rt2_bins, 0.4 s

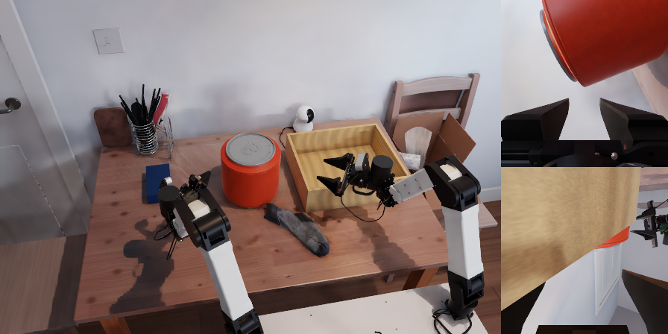R 466 -36 155, 53 85 -3, -85 53 4, 88. L 493 343 161, 75 -66 -1, 25 30 -92, 39. Camera -455 370 1113, 71 -13 -69, -18 -98 0

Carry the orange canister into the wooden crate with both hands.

0 154 156 125 128 127 157 0 155 127 125 104 150 106 146
